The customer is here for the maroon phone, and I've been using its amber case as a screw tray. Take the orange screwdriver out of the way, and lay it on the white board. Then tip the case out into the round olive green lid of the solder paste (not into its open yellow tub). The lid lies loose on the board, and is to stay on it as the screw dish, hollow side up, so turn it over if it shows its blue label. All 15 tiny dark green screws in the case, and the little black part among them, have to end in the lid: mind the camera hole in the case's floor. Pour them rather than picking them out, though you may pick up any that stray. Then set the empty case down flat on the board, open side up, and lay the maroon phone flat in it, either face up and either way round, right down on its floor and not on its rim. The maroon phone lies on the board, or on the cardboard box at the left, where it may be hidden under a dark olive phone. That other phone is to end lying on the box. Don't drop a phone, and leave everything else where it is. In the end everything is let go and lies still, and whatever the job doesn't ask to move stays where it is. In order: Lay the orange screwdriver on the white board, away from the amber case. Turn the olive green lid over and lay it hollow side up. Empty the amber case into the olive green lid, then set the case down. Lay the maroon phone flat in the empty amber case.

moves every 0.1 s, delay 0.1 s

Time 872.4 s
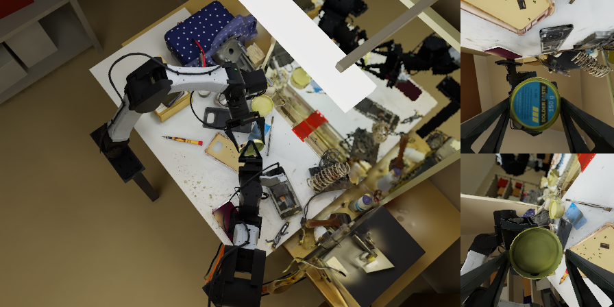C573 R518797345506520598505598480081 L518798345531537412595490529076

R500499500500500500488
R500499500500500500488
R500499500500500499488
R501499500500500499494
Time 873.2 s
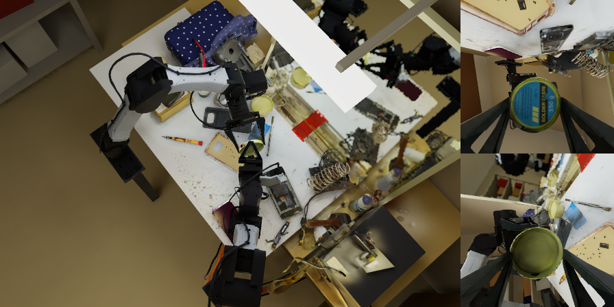C573 R518797345506520598505598480075 L518798345531537412595490529076

hold
L500499500500500499523
L500500500500500499523
L499500500500500500513
hold
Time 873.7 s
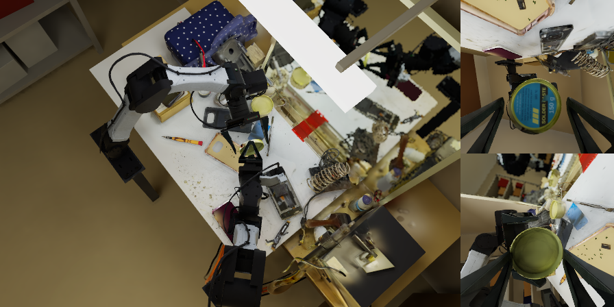C573 R518797345506519598505598481075 L518798345531537412595490529098

hold
hold
R500501488496500500500 L497502508
R500501477494500499500 L494503516
R490501480489500496500 L494505527
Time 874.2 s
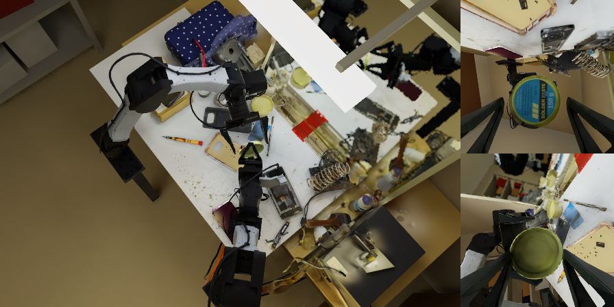C573 R518799342506523597505597477075 L517798346530537412595492529098

R481500492486499494500 L494507533501500496500
R475504500483499492500 L489503525507503491500
R476496507485500491500 L483498514513505486500
R478491509487502490500 L476492506518507484500
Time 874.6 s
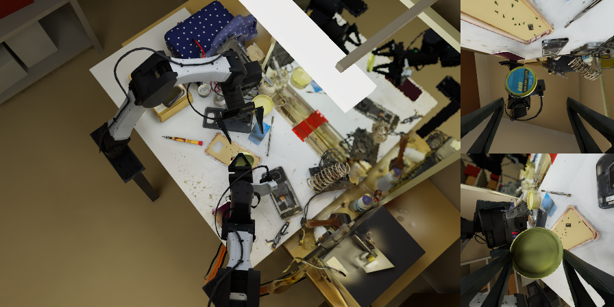C573 R510806336504546589511588454075 L514800354530538412595492529098

R479491509487503491500 L468486504521508484500
R479493509486503491500 L465483506522508483500
R479497510485504491500 L464485507523508483500
R478503509483504492500 L463490507523509485500
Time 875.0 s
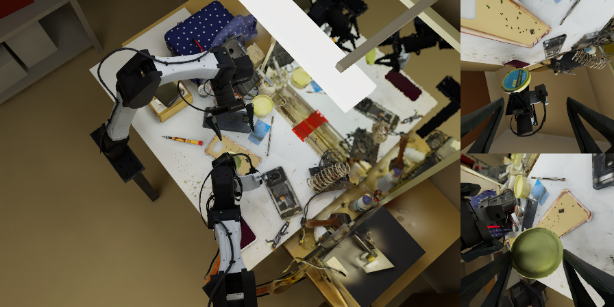C573 R500807336507564576522574436075 L506796355530548418594473519098

R478505508483505492500 L463493507523510486500
R477505509483505493500 L463493508523510487500
R476505510484505493500 L462494509524510488500
R475506510484505494500 L462494510524511489500
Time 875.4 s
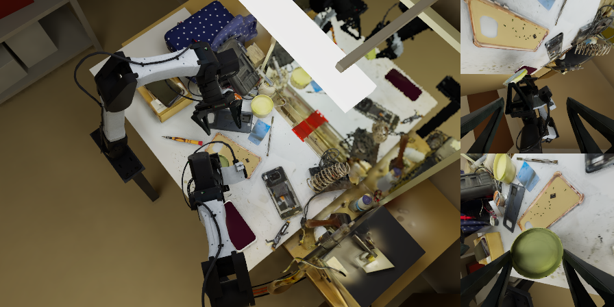C573 R491812335514581557530551420075 L497791357532560427589455502098

R475506509484505494500 L462494511524511490500
R474507510484505493500 L463496512524512491500
R473508510484505493500 L463497513524512491500
R472510509484505493500 L464497514524513492500
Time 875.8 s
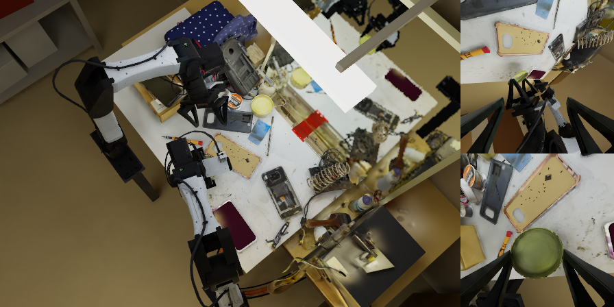C573 R482815335522591535534527410075 L487787360533572438583447482098

R472511509484505494500 L464497515524513493500
R475521509487505494500 L466498516524513494500
R478531508489505495500 L467499517524513495500
R486529504492505497500 L474501513518510498500
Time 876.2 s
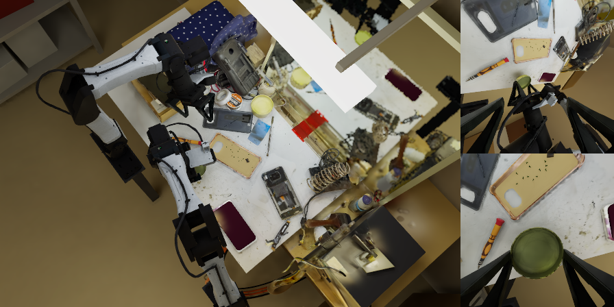C573 R473820337530594516535504406075 L478784365534581452574446461098

R492528503496505498500 L474501514519511499500
R496526503500504500500 L472500517520511499500
R497518503501504500500 L470497521523513498500
R500514498499503499500 L470494522525514498500
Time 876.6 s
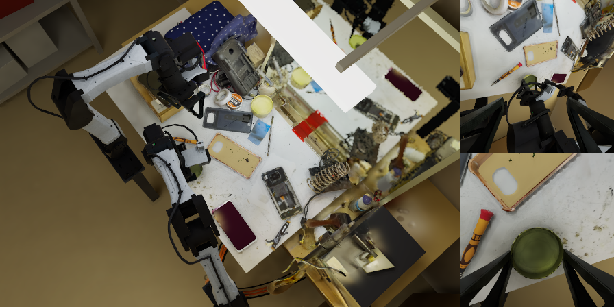C573 R470828338531594511533500406075 L472783369532587463568452444098

R501512495497503499500 L471494523525515499500
R501511495497503499500 L472493525526515500500
R501511495497503499500 L473491527526515501500
R500511496498503499500 L474489526526515502500
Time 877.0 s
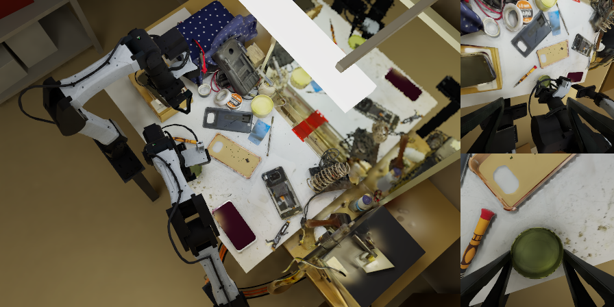C573 R470829338531594511533500406075 L464781375529593478558465427098

R500509497 L481490521520512502500
R500504498 L483490519518510502500
R500504498 L484491518517509502500
R500504498 L484491516516508502500
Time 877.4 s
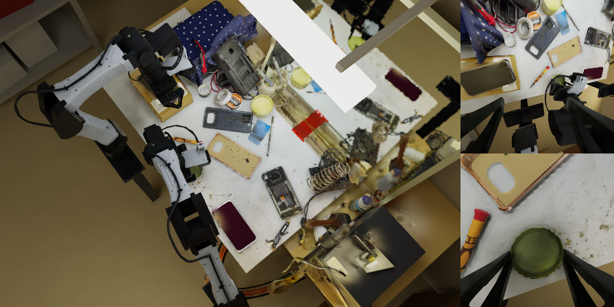C573 R470830338532594510531500405075 L459779381526596491549479415098

R500504498 L485490514515507502500
R499504498 L488492511511504501500
R500504498 L489493510510504501500
R500504498 L489492510509503501500
